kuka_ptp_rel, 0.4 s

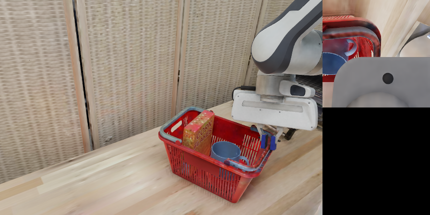R joints 6 -23 -23 -172 2 130 102, 222 -25 155, -31 24 -92, -91 -36 21, 10. Camera -89 518 570, 72 -49 -49, -55 -84 2

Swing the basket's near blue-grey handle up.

PTP_REL {A1 0.92, A2 3.07, A3 2.09, A4 4.35, A5 -0.57, A6 -6.76, A7 4.41}
GRIP(7.0)
